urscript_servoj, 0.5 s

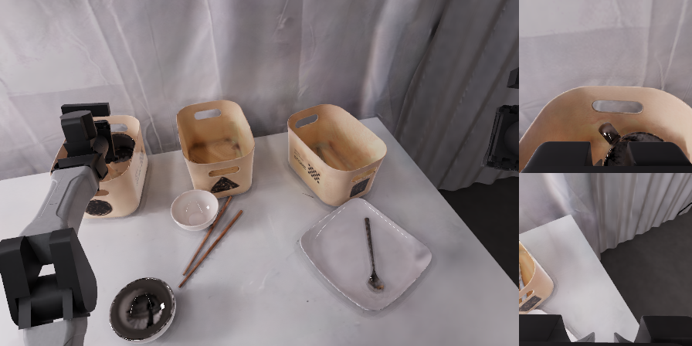R joints -31 76 78 -44 0 0, 299 -472 259, 63 -38 -67, -52 -85 -1, 21. L joints -3 155 142 -7 -3 5, 723 269 107, 93 1 -36, -3 -99 -10, 5. Camera -24 63 703, 67 -19 -72, -27 -96 0
servoj([-0.5454, 1.3233, 1.3533, -0.7672, 0.0023, 0.0073]) # right
rq_move(183) # right
servoj([-0.0474, 2.7127, 2.4760, -0.1293, -0.0536, 0.0937]) # left
rq_move(237) # left

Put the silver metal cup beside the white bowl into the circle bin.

rq_move(182) # right
servoj([-0.0586, 2.7536, 2.5030, -0.1146, -0.1247, 0.0855]) # left
rq_move(125) # left
